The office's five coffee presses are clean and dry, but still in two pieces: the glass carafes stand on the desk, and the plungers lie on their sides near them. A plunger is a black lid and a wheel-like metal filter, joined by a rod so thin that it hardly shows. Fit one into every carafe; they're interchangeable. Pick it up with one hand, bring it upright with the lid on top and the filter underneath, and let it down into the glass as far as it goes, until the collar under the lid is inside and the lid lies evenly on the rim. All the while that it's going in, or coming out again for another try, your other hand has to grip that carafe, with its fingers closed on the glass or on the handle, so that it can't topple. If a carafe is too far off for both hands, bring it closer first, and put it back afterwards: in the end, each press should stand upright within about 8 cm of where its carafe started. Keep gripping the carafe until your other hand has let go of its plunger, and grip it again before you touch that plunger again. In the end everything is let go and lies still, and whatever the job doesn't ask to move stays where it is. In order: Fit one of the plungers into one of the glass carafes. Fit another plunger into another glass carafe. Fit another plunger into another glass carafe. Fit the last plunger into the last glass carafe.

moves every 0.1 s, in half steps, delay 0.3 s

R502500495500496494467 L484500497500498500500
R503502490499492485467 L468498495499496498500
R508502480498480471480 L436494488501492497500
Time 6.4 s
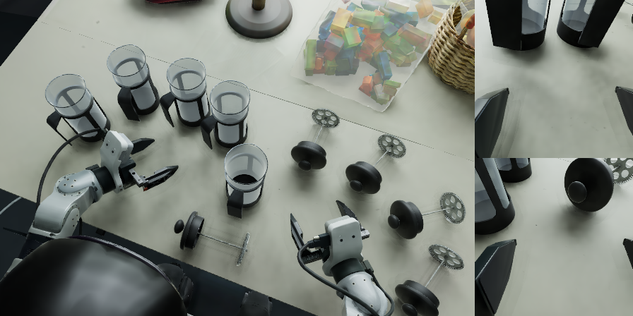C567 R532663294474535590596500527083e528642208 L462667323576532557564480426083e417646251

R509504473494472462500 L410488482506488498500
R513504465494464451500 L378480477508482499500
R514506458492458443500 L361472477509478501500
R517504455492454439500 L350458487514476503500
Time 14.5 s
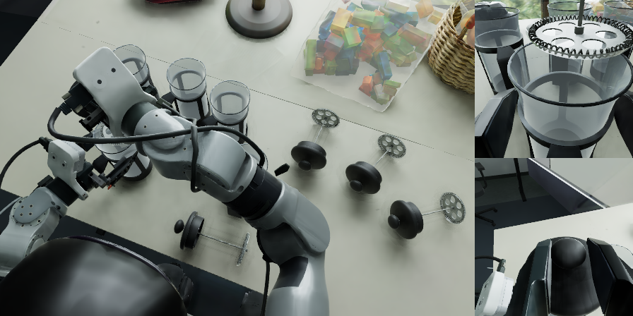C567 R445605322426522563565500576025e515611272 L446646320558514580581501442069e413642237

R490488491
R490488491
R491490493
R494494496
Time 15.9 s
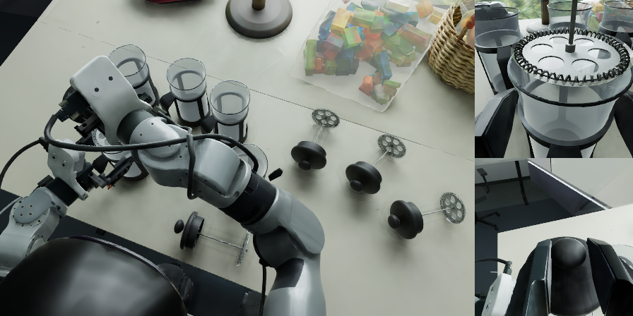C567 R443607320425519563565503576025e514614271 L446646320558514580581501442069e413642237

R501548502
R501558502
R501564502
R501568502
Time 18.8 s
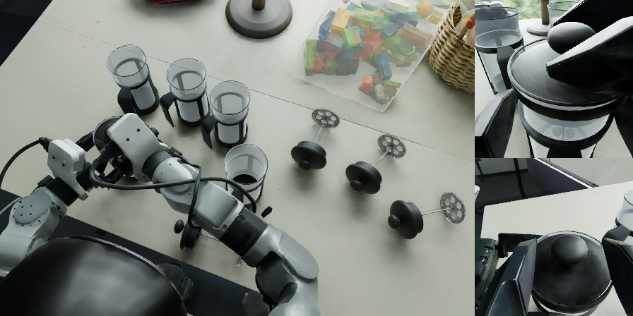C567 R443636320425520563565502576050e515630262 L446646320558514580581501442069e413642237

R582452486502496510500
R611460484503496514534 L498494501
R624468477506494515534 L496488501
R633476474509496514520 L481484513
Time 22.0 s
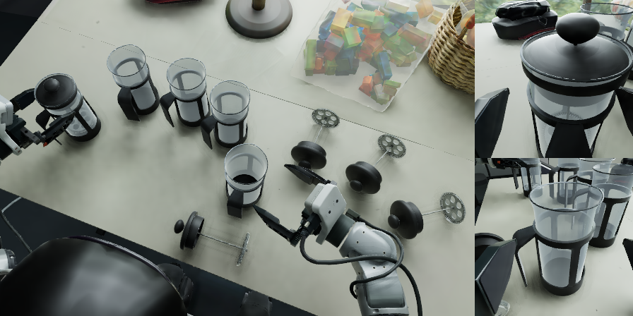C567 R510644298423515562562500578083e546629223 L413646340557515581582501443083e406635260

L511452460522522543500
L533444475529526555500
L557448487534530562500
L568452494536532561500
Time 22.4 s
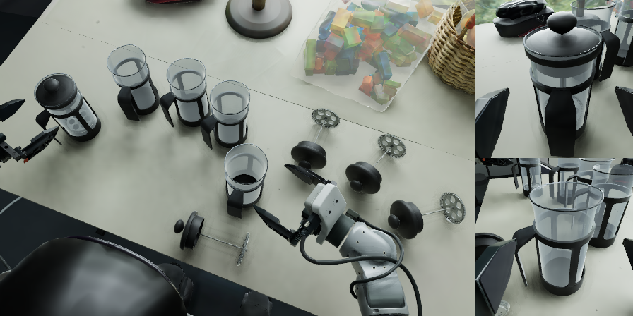C567 R510644298423515562562500578083e546629223 L409643332559518579579510439083e403633254

L578460499538534561500
L582468497538534561500
L588472495539534558500
L590474494542534555500
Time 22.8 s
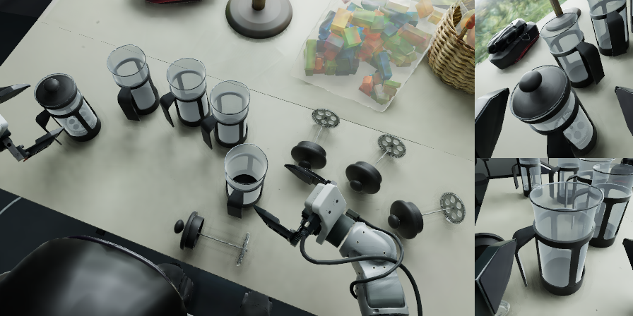C567 R510644298423515562562500578083e546629223 L419633330566524571556548432083e401629253

L590480490543534552500
L589484488544536550500
L589488482545538547467
L589492480545538547467
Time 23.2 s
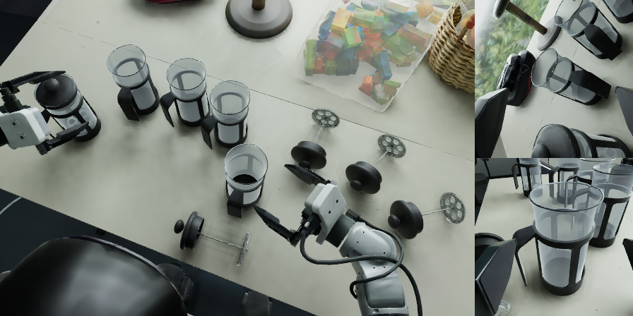C567 R510644298423515562562500578083e546629223 L435627329571531563519578440083e400626256

L584498473546540545481
L582500469548540544500
L578506464548542542500
L575508461547544540500
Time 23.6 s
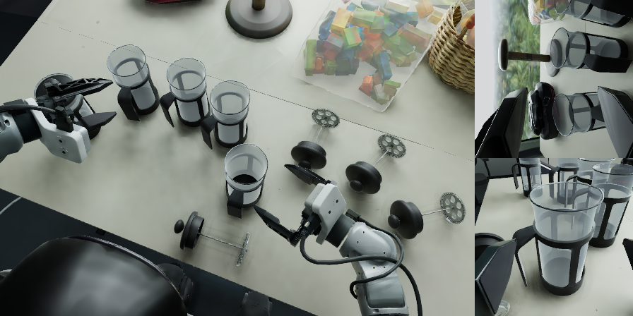C567 R510644298423515562562500578083e546629223 L451624326576535555482592465052e400624262

L568512460544546539500
L564516455544546539500
L558522451544548537500
L553526448542550538500
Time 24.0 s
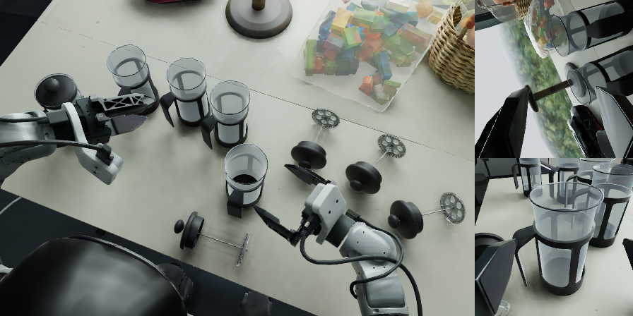C567 R510644298423515562562500578083e546629223 L466623319580540545454589503051e401621268

L545530449540550538500
L540534447540550538500
L533540445538552539500
L528542445536552540500
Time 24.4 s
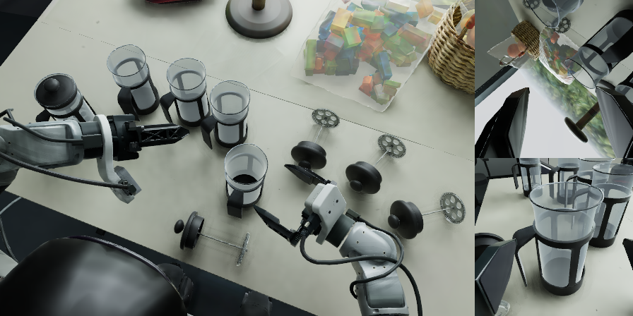C567 R510644298423515562562500578083e546629223 L477625310582547531443570543051e404618275

L520546446535552542500
L512550446533552543500
L505554449532552546500
L500556453531550548500
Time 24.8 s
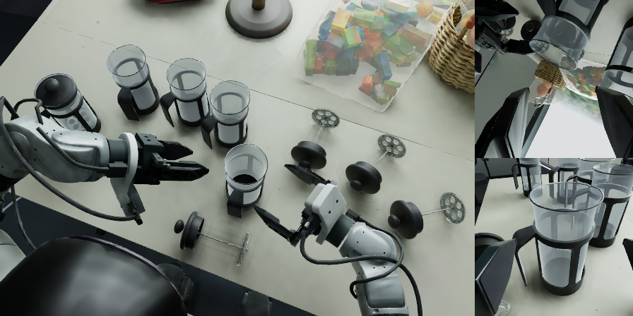C567 R510644298423515562562500578083e546629223 L484629300578560518450542576051e409614282

L491558459531548550500
L483558459530548551500
L473560463528546553500
L467558469528544553500
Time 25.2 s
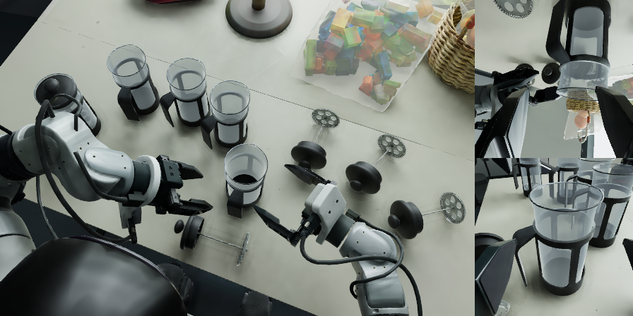C567 R510644298423515562562500578083e546629223 L485637291564576510472511595051e417611289

L457558476527540556500
L449554483528538558500
L447546490526532552500
L447540494522528547500
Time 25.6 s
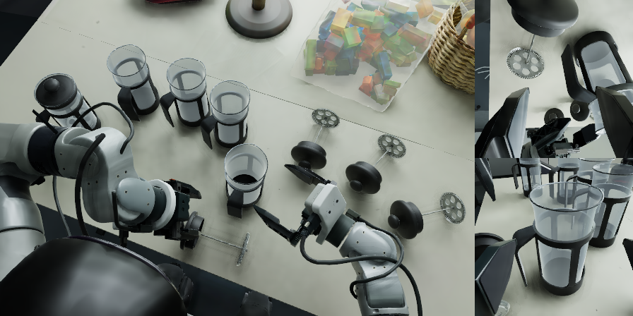C567 R510644298423515562562500578083e546629223 L481646285541591511502487599051e427606295

L459528498517518534500
L470518500512512526500
L485508501507506514500e517482500
L496504501505502507500e513484500
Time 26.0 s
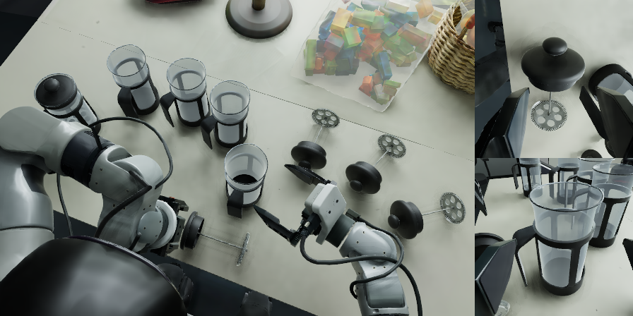C567 R510644298423515562562500578083e546629223 L472653283516597520527476593051e436601297

hold
L504502500
L505500502
L506500504
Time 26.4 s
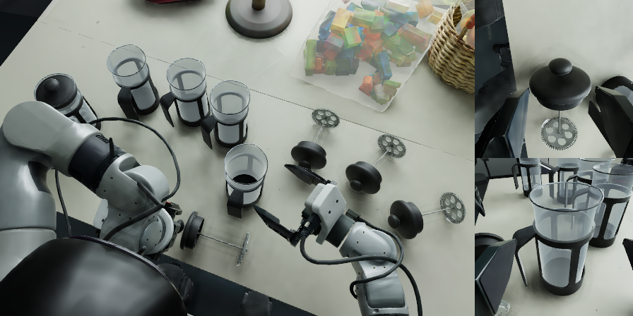C567 R510644298423515562562500578083e546629223 L469654283508597523533475591051e439598297

L504500505
L503500503
hold
hold
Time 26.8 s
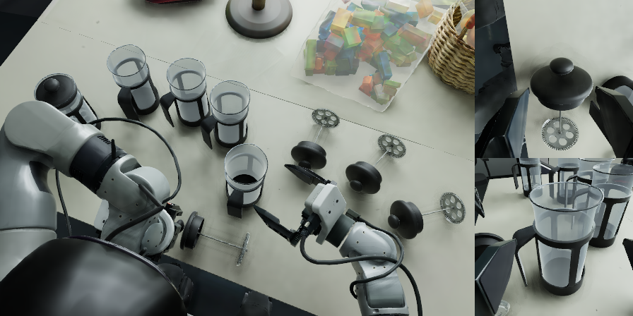C567 R510644298423515562562500578083e546629223 L469655282508597524533475591051e440598297

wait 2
R487500511 L500516504499500498500
R475502520 L496530508
R458504531 L499548513499500496500
R449506534 L501556519
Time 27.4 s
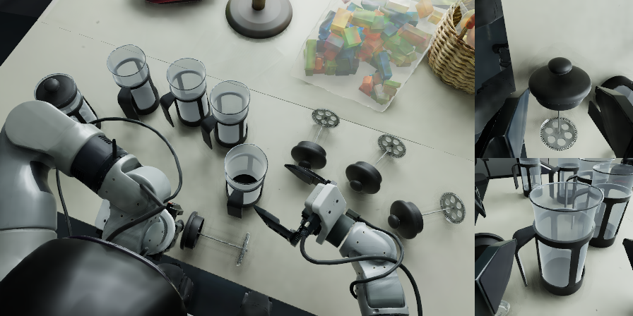C567 R510644298423515562562500578083e545629224 L469655283508597524533475591051e439599297

R452510533 L503550520
R459514526 L507538519
R474518516 L507524512503502497487e499508498
R483518511 L505516507501502497487e501494502
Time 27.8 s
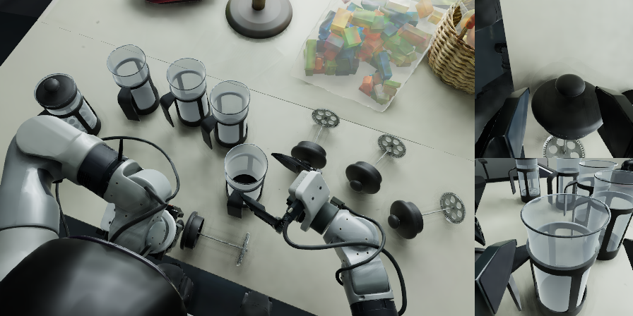C567 R504644304423514562563500578083e544631228 L469664284509597522532477592051e437608297

R489512506 L501508504502502499460
R493504503 L499506498498500501461
R494500502 L499502498500500500475
R494500502 L499500496498500501475
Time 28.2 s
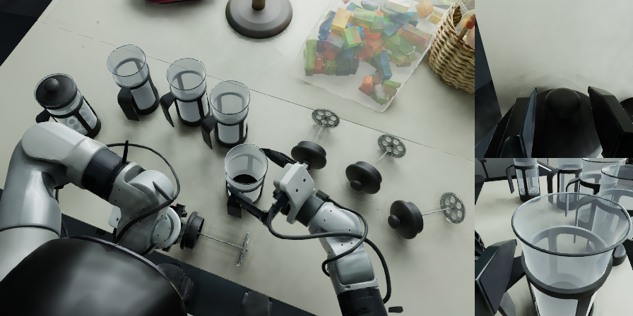C567 R500647306423515562563501578083e542633231 L470668287510597524532474591032e437611297

R494500502 L497500497498500501475
R494500500500498500471 L497488497
R496500500500498500471 L498474501
R498500501500498500483 L513452482492496495490
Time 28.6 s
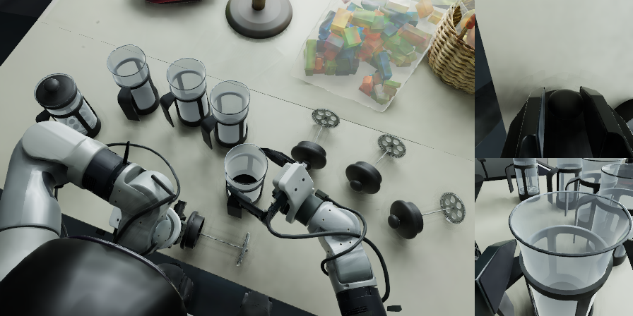C567 R500647307423515562563501578083e542633232 L470668286510597523532475591026e437610297

R498500501500500500486 L528440466481490490490
R498500501500500500486 L549428443461484482490
R497500499500500500486 L561422428447480479490
L572414429440478476490
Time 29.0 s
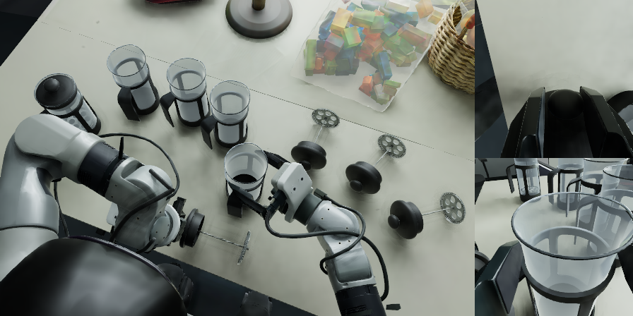C567 R499647307422515561562501578069e541634232 L471663286511597522531476592026e437605297

L576410433436478472490
L578410445434474471490
L579410455436472471490e499490498
L577414467435468473490
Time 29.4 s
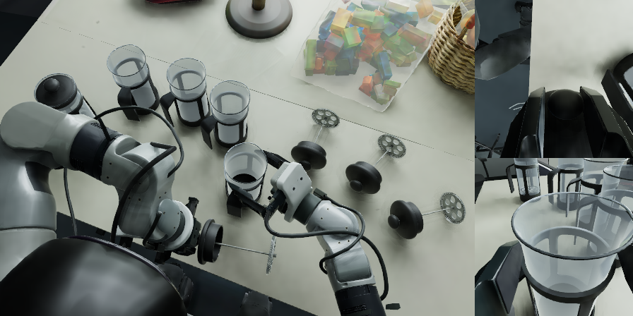C567 R499647307423515561562501578069e541634232 L481650275521598495519501598026e439598297

L576418474435466473490
L573420479433464474490
L570422476431464475490
L568424481430464477490
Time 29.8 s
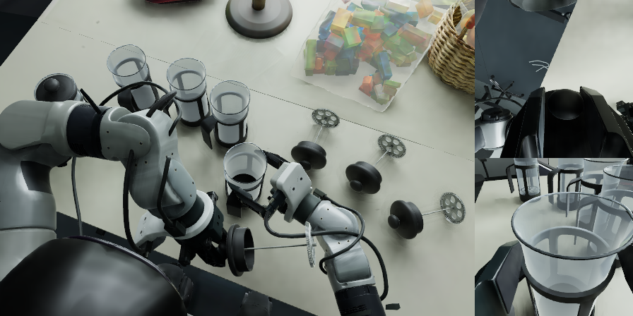C567 R499647307423515562562501578069e541634232 L494636268539585465505536593026e439598297

L565424486430462479490
L564426500431460481490
L559426508432458485490
L552430519433458487490
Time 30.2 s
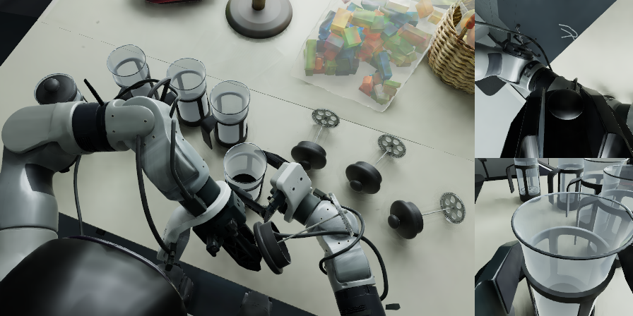C567 R499647307423515562562501578069e541634232 L505626264558561446492570571026e438602297

L546430526432456489490
L539434535433456491490
L532434541433458493490e490530495
L524440549432460495490e489530493
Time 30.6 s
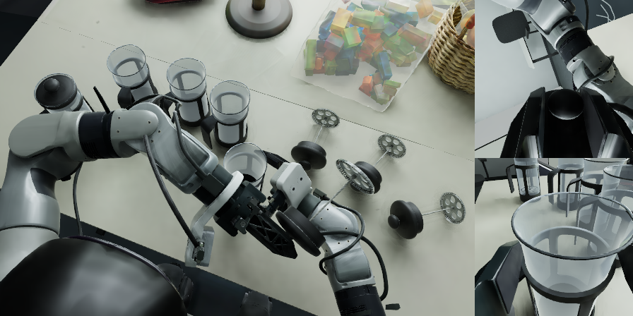C567 R499647307423515562562501578069e541634232 L515616266576534445484592534026e437607297

L520442552432460495490
L508446557433462497490
L503450561431462498490
L494456564430464501490
